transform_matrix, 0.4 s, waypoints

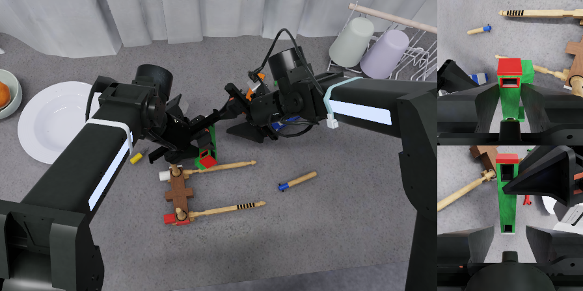R 447 -97 129, 26 71 -66, 46 51 73, 46. L 404 -45 122, -13 -55 -83, -5 84 -54, 26. Camera 157 6 756, 36 -11 -92, -29 -96 1
right matrix: -0.850 0.459 0.260 0.447 0.491 0.509 0.707 -0.097 0.192 0.728 -0.658 0.129; gripper: 0.046
left matrix: -0.991 -0.049 -0.126 0.404 0.028 0.837 -0.546 -0.045 0.132 -0.545 -0.828 0.122; gripper: 0.026

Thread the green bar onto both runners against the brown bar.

right matrix: -0.852 0.454 0.260 0.448 0.487 0.508 0.711 -0.096 0.191 0.732 -0.654 0.129
left matrix: -0.992 -0.042 -0.119 0.405 0.031 0.834 -0.550 -0.046 0.123 -0.549 -0.826 0.124; gripper: 0.000
